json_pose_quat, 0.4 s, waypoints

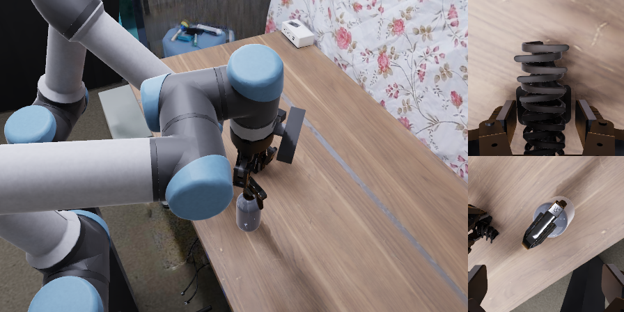R 396 -138 297, 13 27 -95, -65 -70 -29, 85. L 521 73 30, 0 0 -100, 45 -89 0, 45. Camera 140 -614 887, 29 62 -73, 91 -42 0
{"right": {"position": [0.396, -0.138, 0.297], "rotation": [0.152, -0.922, 0.356, -0.012], "gripper": 0.085}, "left": {"position": [0.521, 0.073, 0.030], "rotation": [0.001, 0.973, 0.230, -0.002], "gripper": 0.045}}

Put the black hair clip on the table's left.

{"left": {"position": [0.520, 0.075, 0.030], "rotation": [0.001, 0.973, 0.232, -0.002], "gripper": 0.000}}
